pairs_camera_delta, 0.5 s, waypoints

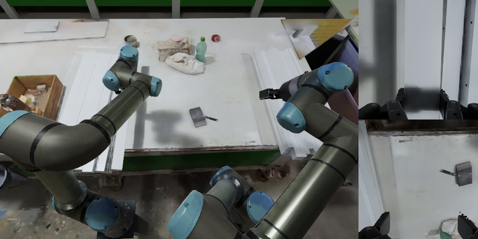R 368 -86 809, -6 6 100, -100 -2 -6, 88. L -281 -116 1091, -26 50 83, -97 -11 -23, 47. Camera 1059, 2 -52 -86

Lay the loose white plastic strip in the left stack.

L: position x=-74 y=+9 z=+32 rotation rx=-0.3 ry=-1.0 rz=+2.3 grip=-40
